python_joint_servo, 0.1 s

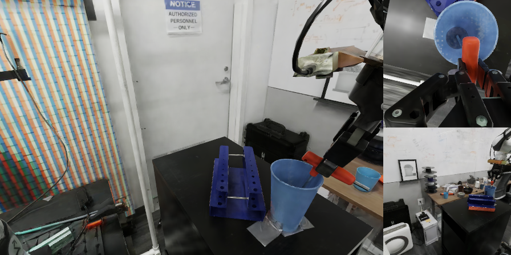R joints -21 15 -2 -110 13 114 45, 535 -173 172, -9 27 -96, 96 27 -2, 18. Camera 219 -297 373, 42 81 -42, 88 -48 -4
arm.servo_j([-0.361, 0.257, -0.041, -1.922, 0.228, 1.991, 0.779])
arm.gripper.move(0.018)

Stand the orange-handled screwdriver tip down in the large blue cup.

arm.servo_j([-0.354, 0.238, -0.037, -1.968, 0.230, 2.043, 0.778])
arm.gripper.move(0.000)
